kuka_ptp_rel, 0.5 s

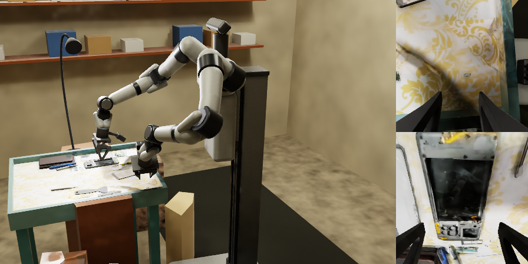R joints -35 44 -41 -76 -115 -61 -7, 517 -297 47, 18 3 -98, -17 99 0, 77. L joints -34 51 -71 -121 10 40 -31, 348 21 69, -2 -47 -88, -100 -2 3, 40. Torso joints 652. Base. Camera 510 1543 812, -23 -91 -34, -97 25 0

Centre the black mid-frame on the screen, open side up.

R: PTP_REL {A1 2.10, A2 2.44, A3 -0.61, A4 -2.42, A5 1.24, A6 2.48, A7 -0.63}
R: GRIP(78.3)
L: GRIP(40.4)
